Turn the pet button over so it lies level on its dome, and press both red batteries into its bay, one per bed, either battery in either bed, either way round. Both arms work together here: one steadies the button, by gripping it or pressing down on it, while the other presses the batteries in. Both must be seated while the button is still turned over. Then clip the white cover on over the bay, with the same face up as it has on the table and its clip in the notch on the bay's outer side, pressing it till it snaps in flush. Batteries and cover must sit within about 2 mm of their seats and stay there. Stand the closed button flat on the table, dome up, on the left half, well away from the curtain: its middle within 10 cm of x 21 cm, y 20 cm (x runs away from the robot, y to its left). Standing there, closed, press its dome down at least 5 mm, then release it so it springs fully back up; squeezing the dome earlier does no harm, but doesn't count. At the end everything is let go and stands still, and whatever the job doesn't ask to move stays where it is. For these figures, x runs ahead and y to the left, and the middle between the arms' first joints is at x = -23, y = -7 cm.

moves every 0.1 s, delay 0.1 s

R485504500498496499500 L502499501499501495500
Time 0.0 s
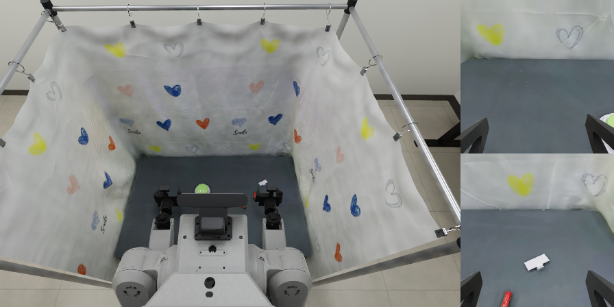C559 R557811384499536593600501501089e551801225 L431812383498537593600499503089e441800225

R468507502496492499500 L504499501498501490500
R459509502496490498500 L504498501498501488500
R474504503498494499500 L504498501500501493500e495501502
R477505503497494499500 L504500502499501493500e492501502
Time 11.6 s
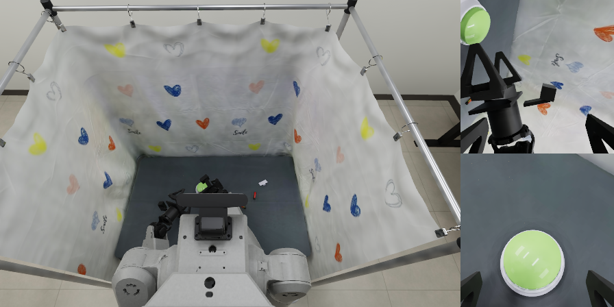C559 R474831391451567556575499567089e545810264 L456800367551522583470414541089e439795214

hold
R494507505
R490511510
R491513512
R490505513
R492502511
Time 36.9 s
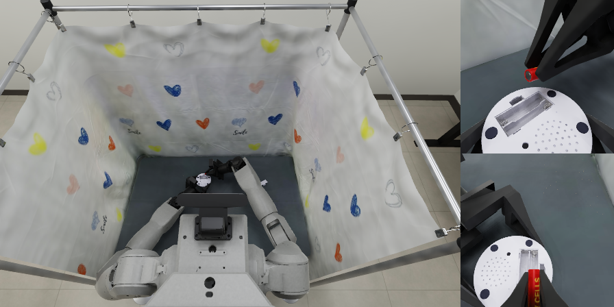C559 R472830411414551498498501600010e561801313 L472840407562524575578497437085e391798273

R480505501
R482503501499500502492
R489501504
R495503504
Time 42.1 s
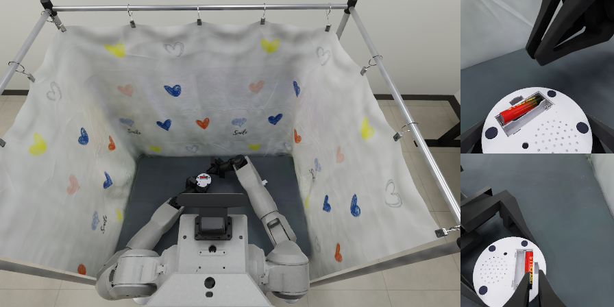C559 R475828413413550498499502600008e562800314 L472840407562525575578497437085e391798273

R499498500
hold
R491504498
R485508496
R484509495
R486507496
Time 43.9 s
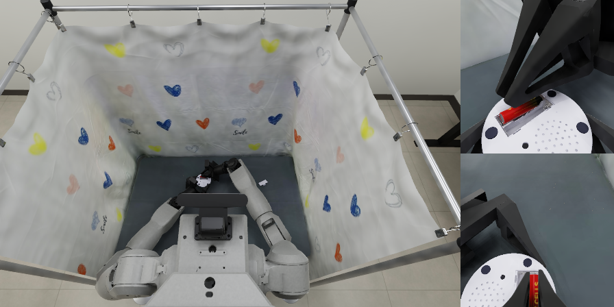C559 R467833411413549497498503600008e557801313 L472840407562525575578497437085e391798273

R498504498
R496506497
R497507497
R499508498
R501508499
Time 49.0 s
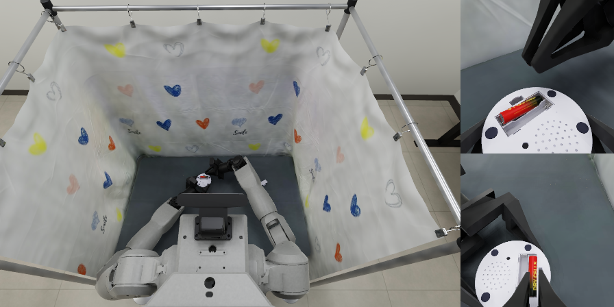C559 R473828412413549498499503600000e561800313 L472840407562525575577497437085e391798273

R484510497
R486510497
R490508498
R494506499
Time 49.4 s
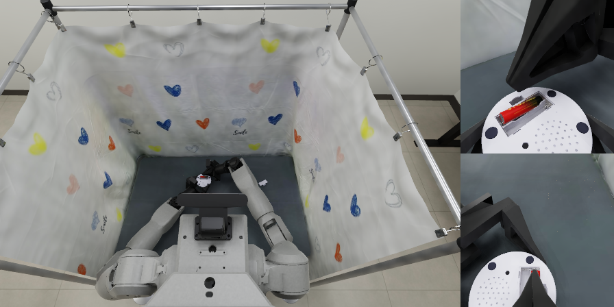C559 R468831411413549497498503600000e558801313 L472840407562525575577497437085e391798273

R497507499
R499509498
R500509498
R500509498
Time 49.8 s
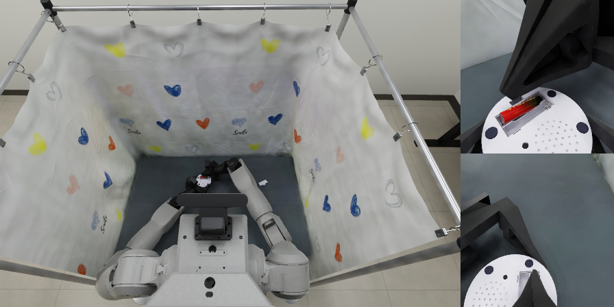C559 R468832411413549497498503600000e557801313 L472840407562525575577497437085e391798273

R500509499
R499507499
R499505499
R499503499
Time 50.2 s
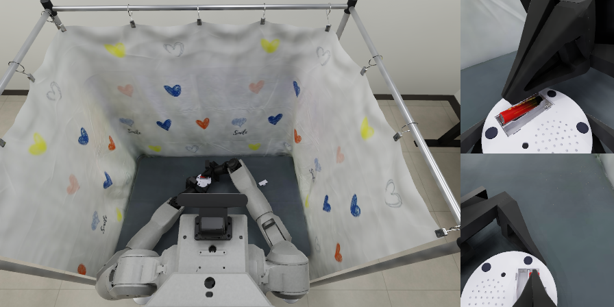C559 R467834411413549497498502600000e557801313 L472840407562525575577497437085e391798273

R499503499
R500503499
R500502499
hold
hold
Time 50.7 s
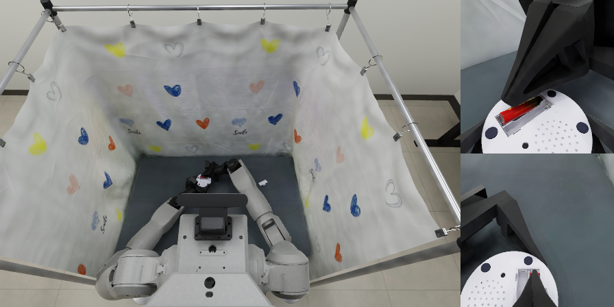C559 R467834411413549497498502600000e557801313 L472840407562525575577497437085e391798273

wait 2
R500503500
R501506500
R501508499
R500508499
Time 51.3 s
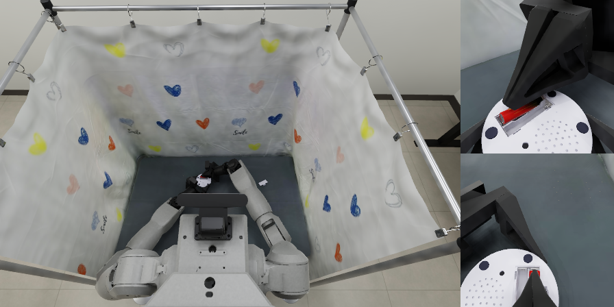C559 R467835411413549498498502600000e557801313 L472840407562525575577497437085e391798273

R500507499
R501508498
R501510498
R501511498
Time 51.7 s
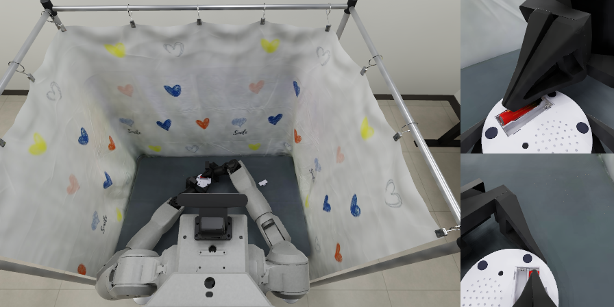C559 R467837411412548498498501600000e557801313 L472840407562525575577497437085e391798273

R502508497
R502506497
R502507498
R501506498
R501506497
R501506498
R501505498
R501505498
R501505498
R501504498
R501504498
R501504498
R501504498
R501504498
R500504498
R500504498
R500504498
R501504498
R503490501
R504477503
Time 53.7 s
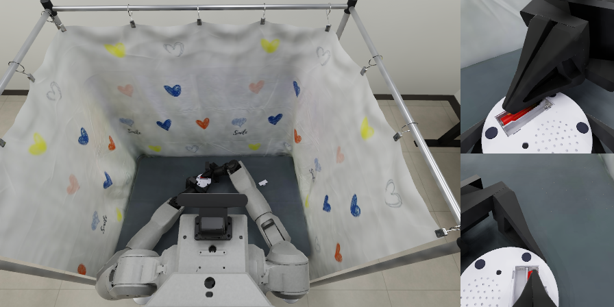C559 R467837411413549498499503600000e558801312 L472840407562525575577497437085e391798273

R516469503500502500540
R529464505501504502540
R536475498502510502532
R536489491502515501512
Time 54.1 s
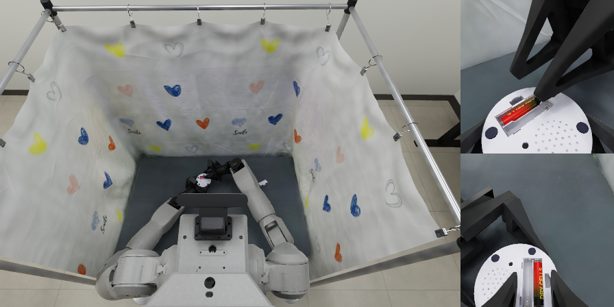C559 R476829412414550504506503600039e562802308 L472840407562524575577497437085e391798273

R520497486501510501500
R506498488500504501500
R511493490501508502500
R521485492503514502500
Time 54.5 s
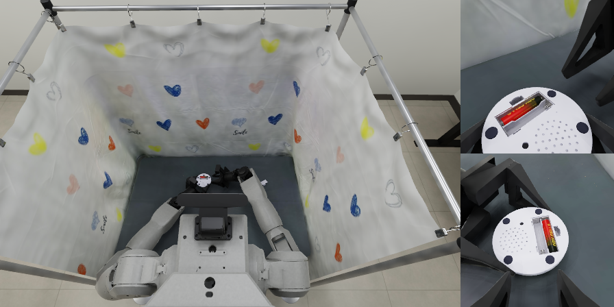C559 R483832406416552515520504598039e567806295 L472840407562524575577497437085e391798273

R518489491502511502500
R510499489500505501500
R514495490501509501500
R524488490503515501500
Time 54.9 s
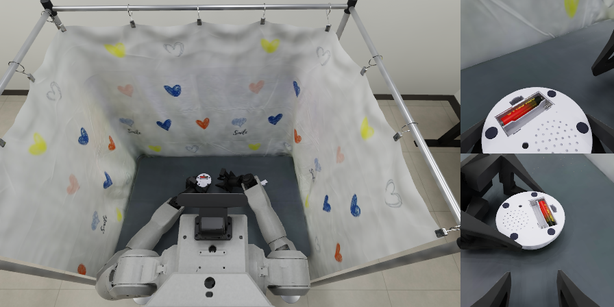C559 R492832402420552531537503593039e569808281 L472840407562525575577497437085e391798273

R520488490503512502500
R518499481501512502500
R522497483501515501500
R518488490502511502500
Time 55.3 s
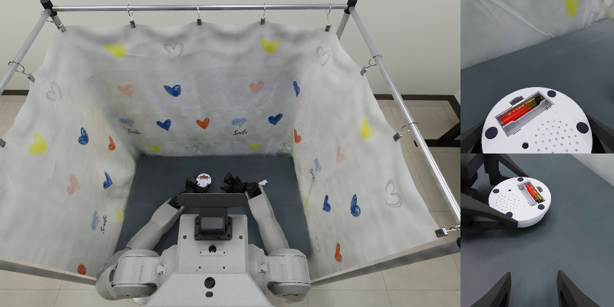C559 R502834395428552546555502584039e569808268 L472840407562525575577497437085e391798273

R506492493501504502500
R511492493502509502500
R524489491503516501500
R520492487501512502500
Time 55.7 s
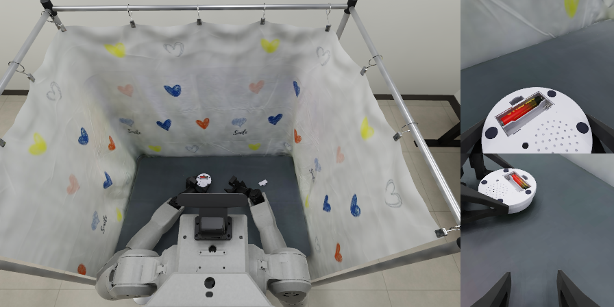C559 R509834392436552556567501575039e566808256 L472840407562525575577497437085e391798273

R518499482500512502500
R524495485502516501500
R520488491503513501500
R518494486501512502500
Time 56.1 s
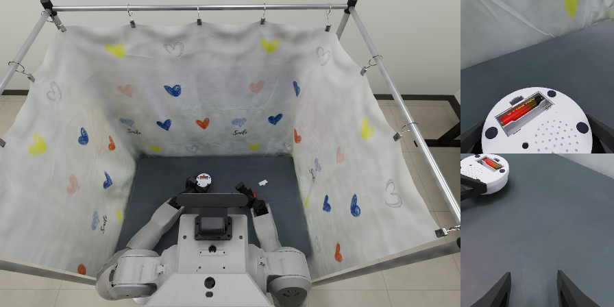C559 R517836386447553566578501562039e561806243 L472840407562525575577497437085e391798273

R524494486502515502500
R520489492503512502500
R518493487502512502500
R524495486502516501500
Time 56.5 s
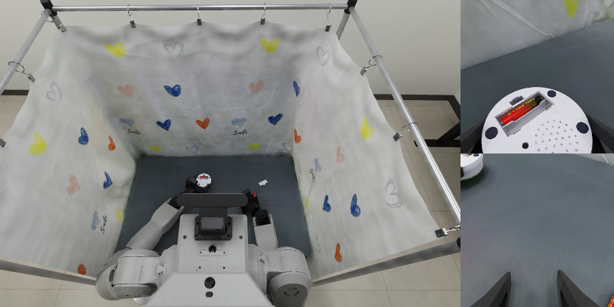C559 R525838379459554573587501548039e554803231 L472840407562525575577497437085e391798273

R522490492503513501500
R519493488502513502500e485490479
R526493487502516502500
R521490492503512502500
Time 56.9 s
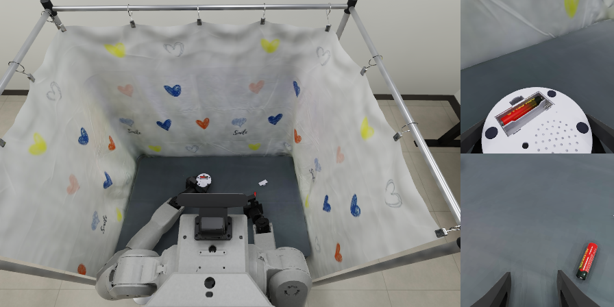C559 R537839373478553582596499526039e546799221 L472840407562525575577497437085e391798273

R518493491502511502500
R518493492502512502500e494492486
R519491493503512501500e499493487
R514490496503508501500
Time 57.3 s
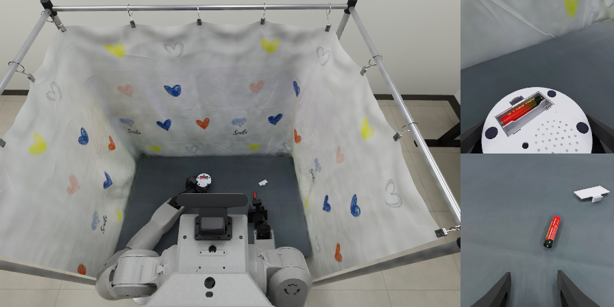C559 R542839369489553584599500513039e543796216 L472840407562525575577497437085e391798273

R507494505502504501500
R502494513503501501500e512506509
R501494516503500501500e517507511
R501493516503499501500
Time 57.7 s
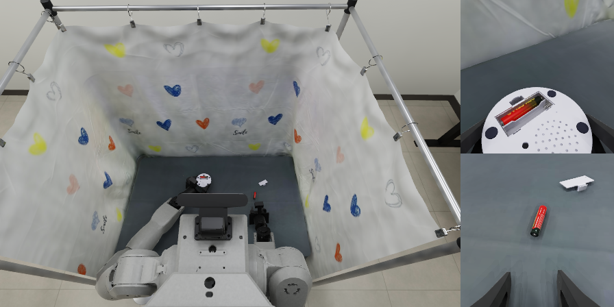C559 R543842368492554584600499510039e544795215 L472840407562525575577497437085e391798273

R502493515503500501500
R501493514503501501500
R500493514503501501500e509506510
R501492514503501501500e512505509
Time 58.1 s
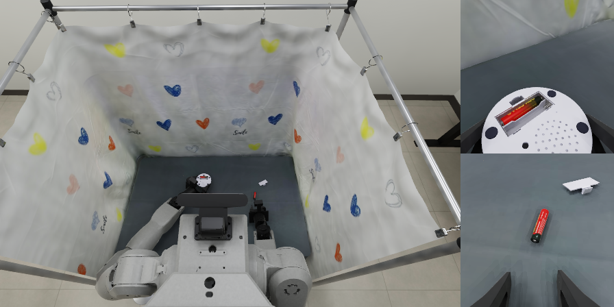C559 R544843371493554584600499509039e548797218 L472840407562525575577497437085e391798273

R500491511503500502500
R502490509503500501500
R503489508503500501500
R502489508503501501500
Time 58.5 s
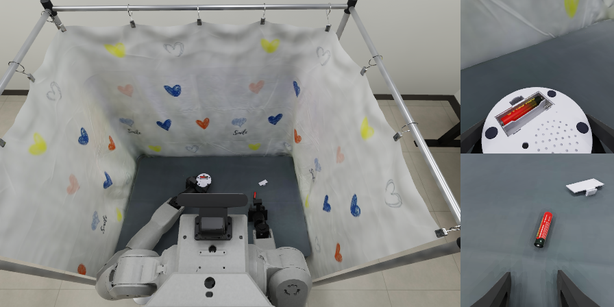C559 R543843372492553584599499510039e549798219 L472840407562525575577497437085e391798273

R502489508503501501500
R502489508503501501500
R502492506
R502494503
R501496501
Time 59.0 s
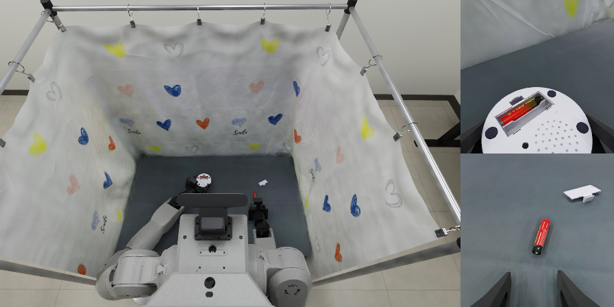C559 R544842374492552585600499510039e549798220 L472840407562525575577497437085e391798273

hold
hold
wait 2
R502503508
R503505514499499500500
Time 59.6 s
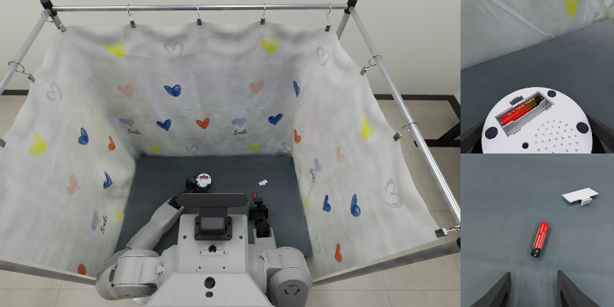C559 R544841375492551585600500509039e550799221 L472840407562525575577497437085e391798273

R503505513
R500504511
R498506509
R497508509
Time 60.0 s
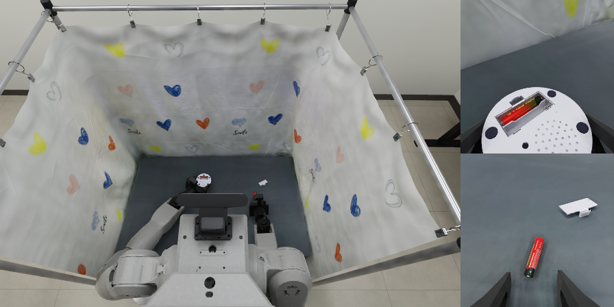C559 R545842379492551585600499510039e550801225 L472840407562525575577497437085e391798273

R497507507
R498504507e506503507
R498504506e506502506
R498506505
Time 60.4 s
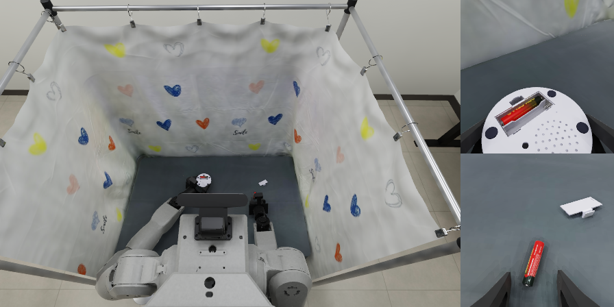C559 R544844382492552585600500510039e550802228 L472840407562525575577497437085e391798273

R499506506
R499504504
R500503502
R500502500500500500461
